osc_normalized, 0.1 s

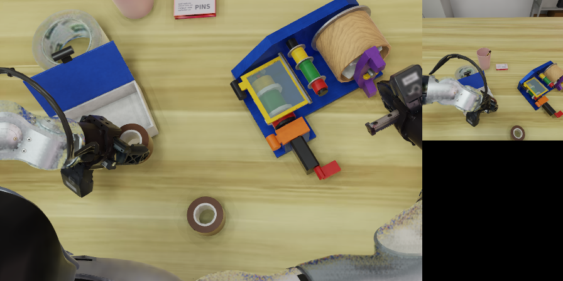R 330 -305 81, 74 43 -52, -50 86 0, 0. L 247 42 84, 29 -29 -91, -55 -83 9, 53. Camera 1 -204 877, 30 15 -94, 6 -99 -14

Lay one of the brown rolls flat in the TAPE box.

[0.000, 0.000, 0.000, 0.000, 0.000, 0.000, 1.00, 0.055, 0.034, 0.004, -0.002, -0.006, 0.115, -0.13]
